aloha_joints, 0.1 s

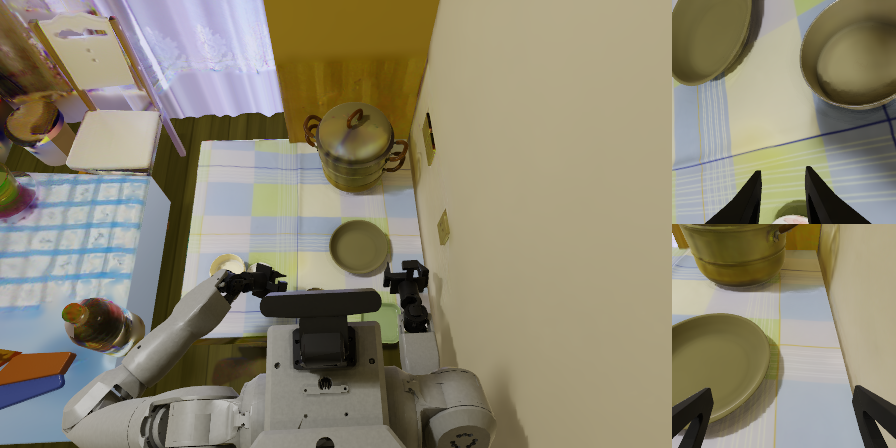R joints 32 -3 -2 127 -3 -27 0, 435 -240 160, 92 0 -38, 0 -100 0, 89. L joints 0 56 -31 -117 -15 5 46, 419 146 121, 25 -62 -74, -86 21 -47, 27. Camera -21 -21 1377, 45 -1 -89, -5 -100 -1
[-0.008, 0.984, -0.542, -2.050, -0.262, 0.085, 0.806, 0.30, 0.559, -0.047, -0.030, 2.208, -0.057, -0.471, -0.003, 0.99]

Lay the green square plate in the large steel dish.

[0.088, 0.935, -0.652, -2.066, -0.398, -0.036, 0.887, 0.31, 0.559, -0.047, -0.030, 2.208, -0.057, -0.471, -0.003, 0.99]
